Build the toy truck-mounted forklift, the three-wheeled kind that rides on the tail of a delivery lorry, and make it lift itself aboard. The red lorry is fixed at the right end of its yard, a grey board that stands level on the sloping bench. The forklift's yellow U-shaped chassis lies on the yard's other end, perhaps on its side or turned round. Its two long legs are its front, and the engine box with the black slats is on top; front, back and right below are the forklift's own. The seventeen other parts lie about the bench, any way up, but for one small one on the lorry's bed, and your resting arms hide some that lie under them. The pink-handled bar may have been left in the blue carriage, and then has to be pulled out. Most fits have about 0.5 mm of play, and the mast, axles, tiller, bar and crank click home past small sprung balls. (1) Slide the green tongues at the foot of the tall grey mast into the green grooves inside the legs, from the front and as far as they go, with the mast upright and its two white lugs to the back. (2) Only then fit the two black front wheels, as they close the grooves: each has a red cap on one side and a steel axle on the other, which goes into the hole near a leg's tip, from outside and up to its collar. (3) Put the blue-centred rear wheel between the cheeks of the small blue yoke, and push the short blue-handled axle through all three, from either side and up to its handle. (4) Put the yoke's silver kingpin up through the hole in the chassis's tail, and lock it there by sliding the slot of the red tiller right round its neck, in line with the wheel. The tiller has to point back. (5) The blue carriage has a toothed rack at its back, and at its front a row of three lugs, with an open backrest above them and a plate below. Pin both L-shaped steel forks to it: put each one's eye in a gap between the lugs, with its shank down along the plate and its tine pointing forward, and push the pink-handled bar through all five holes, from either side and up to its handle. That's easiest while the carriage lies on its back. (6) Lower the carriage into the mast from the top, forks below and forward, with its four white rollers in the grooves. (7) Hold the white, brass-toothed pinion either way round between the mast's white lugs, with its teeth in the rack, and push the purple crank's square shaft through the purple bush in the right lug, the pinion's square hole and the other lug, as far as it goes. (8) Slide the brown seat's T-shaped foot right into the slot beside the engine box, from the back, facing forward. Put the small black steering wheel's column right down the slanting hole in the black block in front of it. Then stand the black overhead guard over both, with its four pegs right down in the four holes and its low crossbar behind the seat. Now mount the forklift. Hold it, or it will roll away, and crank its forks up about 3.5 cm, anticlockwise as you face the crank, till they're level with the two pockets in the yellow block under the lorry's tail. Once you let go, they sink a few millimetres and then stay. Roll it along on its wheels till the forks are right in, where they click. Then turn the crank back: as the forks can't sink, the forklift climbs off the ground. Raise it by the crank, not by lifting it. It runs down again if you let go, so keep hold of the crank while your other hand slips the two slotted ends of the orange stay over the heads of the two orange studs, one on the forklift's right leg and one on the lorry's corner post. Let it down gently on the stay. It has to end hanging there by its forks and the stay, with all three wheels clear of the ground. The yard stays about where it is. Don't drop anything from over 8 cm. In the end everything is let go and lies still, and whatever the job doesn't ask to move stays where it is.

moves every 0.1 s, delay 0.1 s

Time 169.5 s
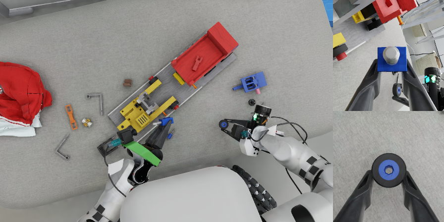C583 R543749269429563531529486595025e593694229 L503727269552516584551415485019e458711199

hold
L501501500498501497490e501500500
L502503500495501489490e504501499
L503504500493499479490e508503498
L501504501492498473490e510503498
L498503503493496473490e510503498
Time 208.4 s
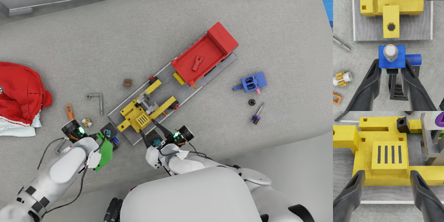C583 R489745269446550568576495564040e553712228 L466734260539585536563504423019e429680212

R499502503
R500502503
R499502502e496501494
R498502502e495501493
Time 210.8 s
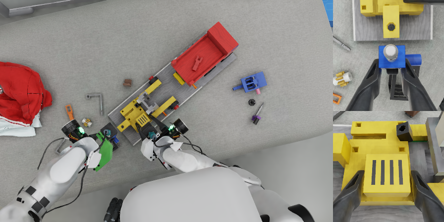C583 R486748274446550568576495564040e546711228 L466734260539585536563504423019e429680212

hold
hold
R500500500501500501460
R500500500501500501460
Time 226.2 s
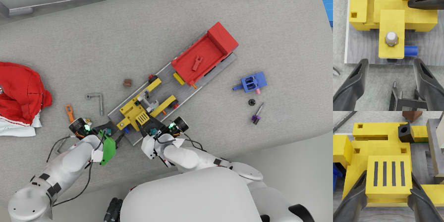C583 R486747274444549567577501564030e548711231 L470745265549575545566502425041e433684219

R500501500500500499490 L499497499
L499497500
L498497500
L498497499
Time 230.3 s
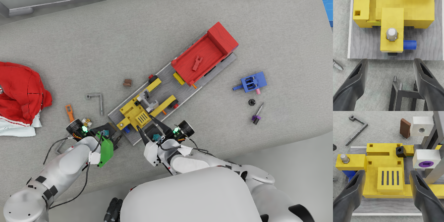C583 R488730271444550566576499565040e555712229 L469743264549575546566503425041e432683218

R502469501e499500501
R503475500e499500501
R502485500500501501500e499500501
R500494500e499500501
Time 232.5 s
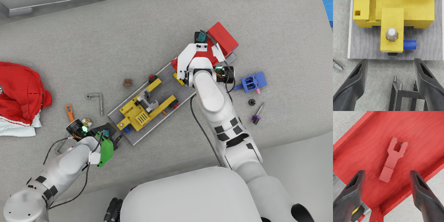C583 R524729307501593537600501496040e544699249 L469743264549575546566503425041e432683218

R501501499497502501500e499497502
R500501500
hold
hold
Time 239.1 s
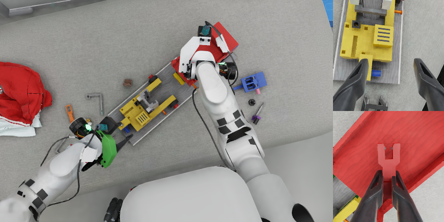C583 R524729308500595532600502494009e544695253 L480725264564565541568477430041e430678216

L548509496482487465500e520537504
L545508497481483464500e523538498
L540507499479480464500e525538493
L534508500477478465500e527536489
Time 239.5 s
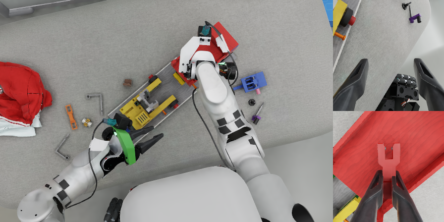C583 R524729308500595532600502494009e544695253 L499728263582537544556429457041e438692217

L526510501478477468500e527532486
L519512501479478473500e526526484
L513512500481481478500e523520484
L508510499485485484500e517514487
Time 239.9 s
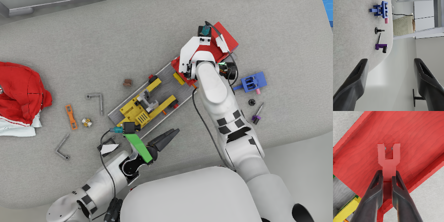C583 R524729308500595532600502494009e544695253 L509733264575518564521402503041e449705211

L504507499491491490500e510508492
L502503499496496496500e504503497
hold
hold
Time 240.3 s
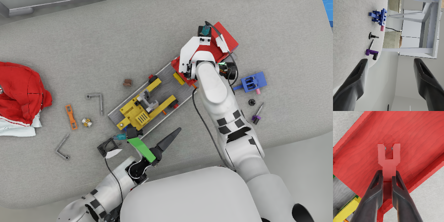C583 R524729308500595532600502494009e544695253 L510735264571517569512401512041e452708209

hold
hold
R500500500500500501492e501500500
R500500500500500504492e504502499
R499500499500499509492e507504498
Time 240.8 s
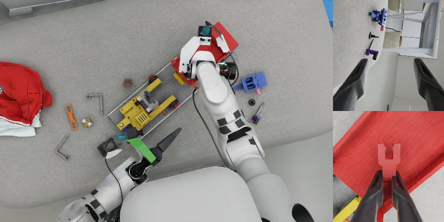C583 R524729308498595532600504494009e545696252 L510735264571517569512402512041e452708208

R498499497500499513492e511507496
R498498495500498515492e514508495
R498496494501497516492e517509494
R498493492501496517492e518509492
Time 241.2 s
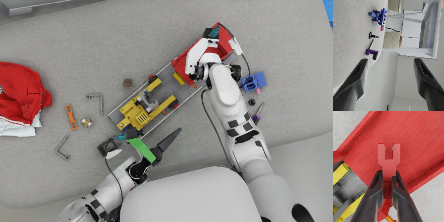C583 R523727306475592531596527497009e551699250 L510735264571517569512402512041e452708208

R497491489501495518492e519509491
R497488486501494518492e520509490
R497487483501493517492e520508490
R497486482501492516492e519506490
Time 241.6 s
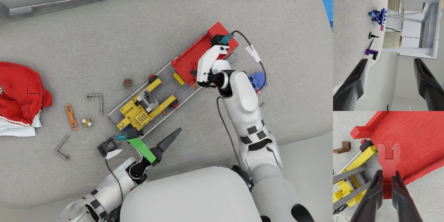C583 R520722300448581529585552506009e558703247 L510735264571517569512402512041e452708208

R497486481501492515492e518505490
R498486482501492513492e515504491
R498488483500493510492e512502493
R498491487500495507492e509501495
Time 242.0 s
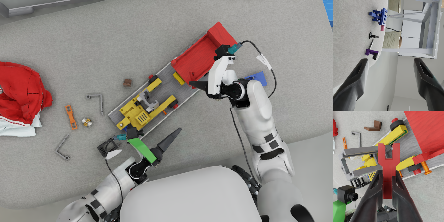C583 R519717293432570523573566515009e564704243 L510735264571517569512402512041e452708208

R499495492500497504492e506501497
R500498497e502500499
hold
hold
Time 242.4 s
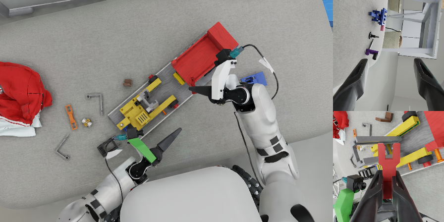C583 R519715290428566520569570517009e566705242 L510735264571517569512402512041e452708208

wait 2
R498503499500499501492e500501498
R494509494499498505492e500504494
R488517488499497510492e500507487
R484522483498497515492e500510482
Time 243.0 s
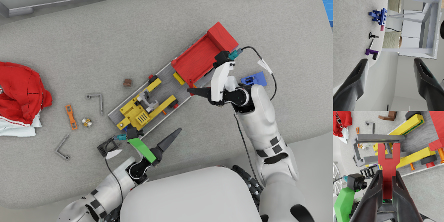C583 R516718288422560518563575519009e567706239 L510735264571517569512402512041e452708208

R483524479496500521492e500511478
R484523478494505525492e500511474
R488521478492511528492e500510471
R494518480491516528492e500508470
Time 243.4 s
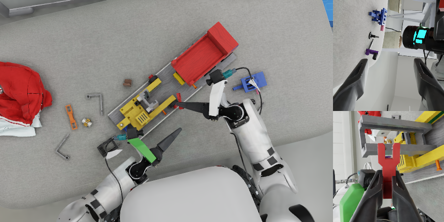C583 R510726281408534520537592513009e567710230 L510735264571517569512402512041e452708208

R501518484489520526492e500506471
R508517488488523523492e499504474
R513516490488523518492e500502477
R513514492490519513492e500501482
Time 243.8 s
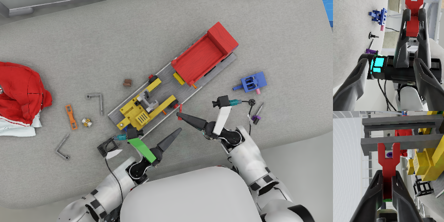C583 R512732275412504547501600493009e567712219 L510735264571517569512402512041e452708208

R508510495493511507492e499500490
R503504498497504502492e499500496
R500501499
hold
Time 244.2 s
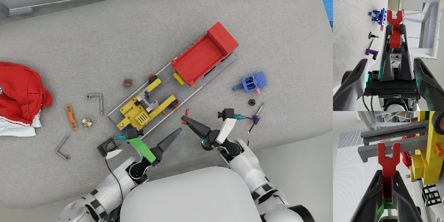C583 R515736273419500558490599486009e567712215 L510735264571517569512402512041e452708208

hold
hold
L501500501500500500485
L501500501500500501485
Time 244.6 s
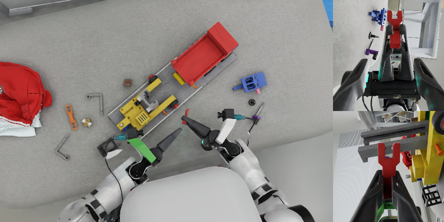C583 R515736273419500559490599486009e567712215 L510735264571517569512402512038e453708208

L501500502500500501492
L502499503
L503499503
L503499503
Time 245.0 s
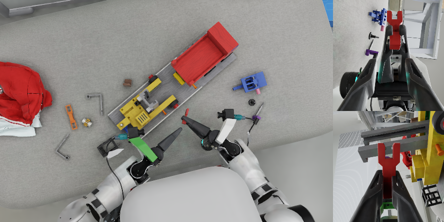C583 R515736273419500559490599486009e566712215 L511735264570518569513402513027e453708209

L502499503500500501500
L502499502
L503499503
L503499503
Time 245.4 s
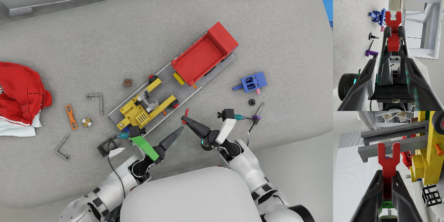C583 R515736273419500559490599486009e566712215 L512734265570518569513402513027e454708210

L502500503
L502501503
L502500503
L503500503
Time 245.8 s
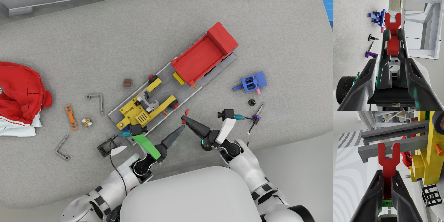C583 R515736273419500559490599486009e566712215 L513735266570518569513402513027e455708210

L503500503
L502500502500500501500
L502500502
L503500503
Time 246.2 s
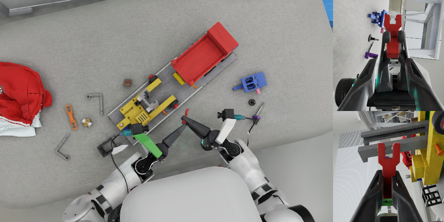C583 R515736273419500559490599486009e566712215 L514735267570519569514402513027e456709211

L502500503
L502500503
L502500503
L502500502
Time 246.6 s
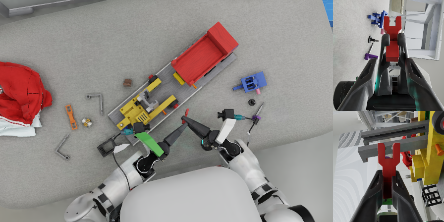C583 R515736273419500559490599486009e566712215 L514735268570519569514402513027e457709212

L502500502
L502500503
L502500503
L502499502
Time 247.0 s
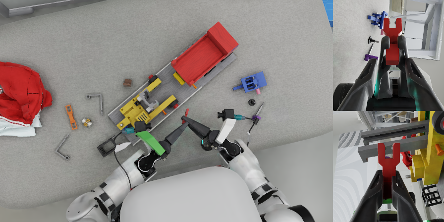C583 R515736273419500559490599486009e566712215 L515735268570519569514402513027e457709212

L502499502
L502500503
L502500502
hold
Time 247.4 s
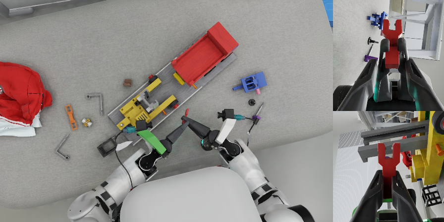C583 R515736273419500559490599486009e566712215 L516735269570519569514402513027e458709213

hold
hold
hold
L500500501500500500474
L500500501500500500474
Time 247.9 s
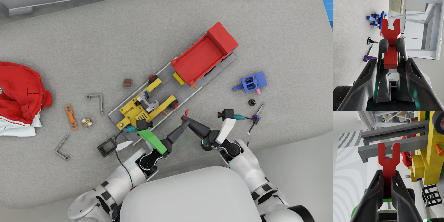C583 R515736273419500559490599486009e566712215 L516735269570519569514402513020e458709213

L500500500500500500488
L500499500500500500492
L500499500500500500492
L500500500500500500492
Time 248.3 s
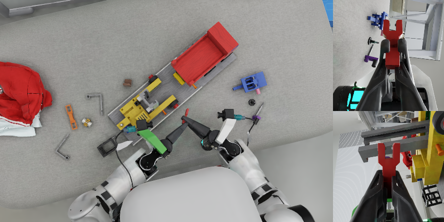C583 R515736273419500559490599486009e566712215 L516735269570520569515402513009e458709213

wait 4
R500500500500500500533
R500500500500500500533
R500500500500500500524
R500500500500500500506
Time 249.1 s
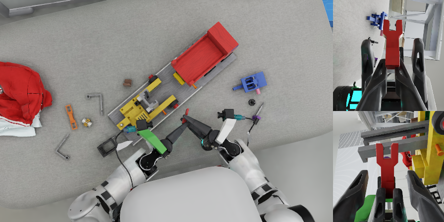C583 R515736273419500559490599486037e567712215 L516735269570519569514402513009e458709213

hold
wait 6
R505500496e504499497
R515500489e512496491
R518499488e514495489
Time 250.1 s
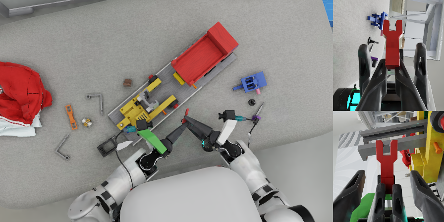C583 R516736272419500559490598486040e567712214 L516735269570520569514402513009e458709213

R510500495e507497495
R503499500
hold
hold
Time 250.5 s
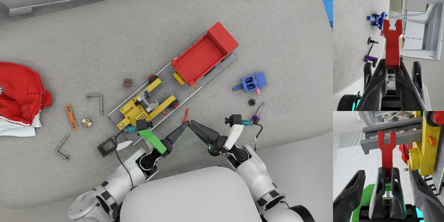C583 R520736270419501559490598486040e571711211 L516735269570520569515402513009e458709213

hold
L497500500502501502492e497499500
L490499498505502506492e490496500
L480498495509504511492e480492498
L472498492512506517492e472488497
L465497489514507520492e467483495
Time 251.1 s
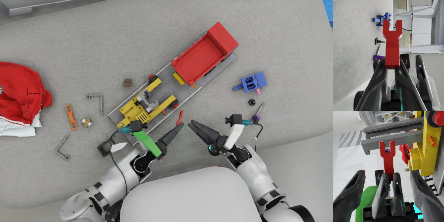C583 R520736270419500559490599486040e571711211 L511735267571522567527404503009e453706212

L462494486516508521492e464478492
L461492483516508522492e465474490
L462489481515508521492e467471488
L464488480513507519492e471470486
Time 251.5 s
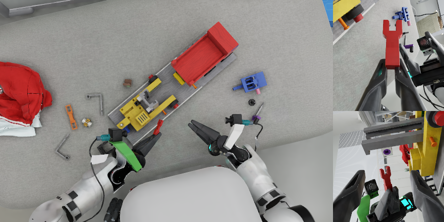C583 R520736270419500559490599486040e571711211 L495732261571529564554419477009e439697209

L469487481511506517492e476471486
L475487484509505513492e482475487
L482489488507503509492e488481489
L490494492504502506492e493488493
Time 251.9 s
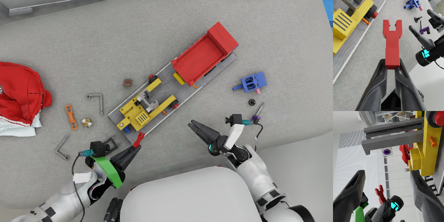C583 R520736270419500559490599486040e571711211 L483727253569535563568439459009e429686204

L496498497502501502492e497495498
L498499500
hold
hold
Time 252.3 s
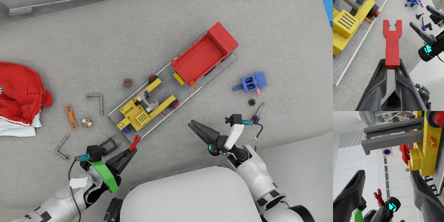C583 R520736270419500559490599486040e571711211 L482726252569535563568440458009e428684203

hold
L497502501502501503492e500499501
L492508505506503508492e500500504
L484516509510507515492e501500508
L479521510513511521492e502500511
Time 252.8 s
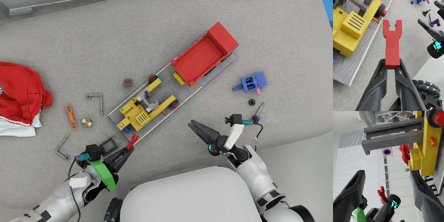C583 R520736270419500559490599486040e571711211 L478730254568539562573453449009e428684205

L474523511513513524492e502499513
L471523511511515525492e502498514
L471520509509515524492e502498513
L475515507507512519492e502498510
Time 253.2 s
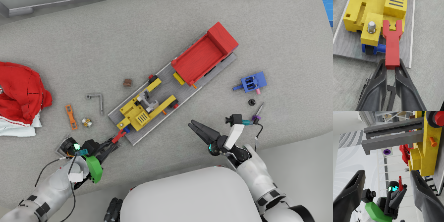C583 R520736270419500559490599486040e571711211 L466740258564553556570491429009e429683209

L484508504504508512492e501499506
L495502502501503504492e501499503
hold
hold
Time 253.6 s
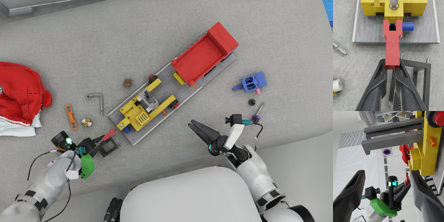C583 R520736270419500559490599486040e571711211 L462742259562558553565500424009e430683211

hold
hold
R500493501e502499499
R502480502e508497495
R503478501e509496494
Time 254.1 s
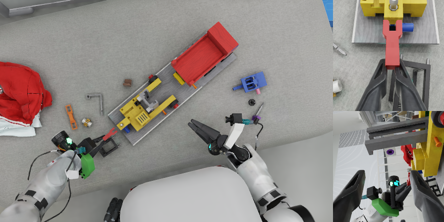C583 R520733270419500558490599486040e571711211 L462742259562558553565500424009e430683211

R502489500e504498497
R501498499
hold
hold
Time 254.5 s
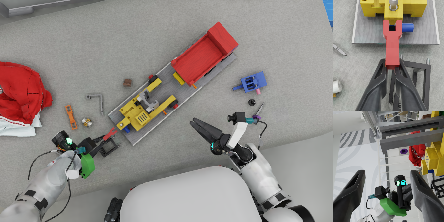C583 R521728271419500559490599486040e573710210 L462742259562558553565500424009e430683211

hold
R499502499500499500500e500500501
R494504497500497497500e498501502
R488508495500495494500e497502504
R482510493500493491500e495503506
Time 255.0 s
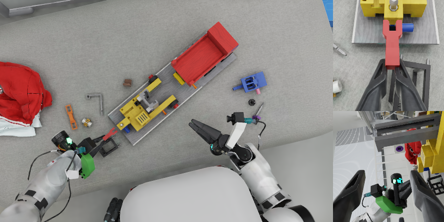C583 R518730269417504555495599486040e573710211 L462742259562558553565500424009e430683211

R478514491501491488500e493503507
R476516490502489486500e492503509
R475518489503488483500e491503510
R475518488505488481500e490503511
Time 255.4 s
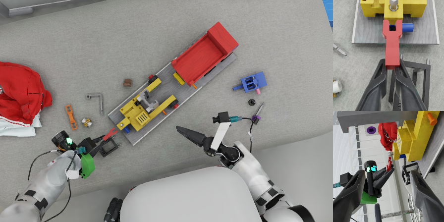C583 R509737265412522542520597490040e570711214 L462742259562558553565500424009e430683211

R476519488507487480500e489503512
R478519490510487478500e488503513
R480518493513488477500e488502513
R483516496515489477500e488501513
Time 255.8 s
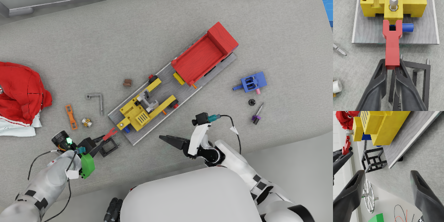C583 R500746261417547531552585510040e566712219 L462742259562558553565500424009e430683211

R486513499517490478500e488501513
R488509503520491479500e488500513
R489504506522492480500e488499513
R490500509523494482500e489499513
